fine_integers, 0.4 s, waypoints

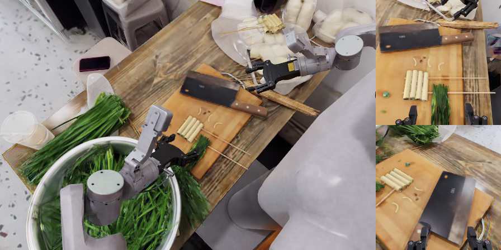R 289 -199 114, 64 61 -47, 71 -70 4, 56. L 285 109 150, 3 -79 -62, -96 -18 19, 70. Camera 141 236 751, 27 -27 -92, -72 -69 0
28922,-19947,11386,-22221,-9611,-13614,5616,28531,10907,14976,18685,-14070,7161,7000

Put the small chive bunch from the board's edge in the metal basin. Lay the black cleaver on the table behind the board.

25535,-15478,9319,-23756,-5560,-15498,5564,27265,7896,9425,20312,-18859,4665,7000
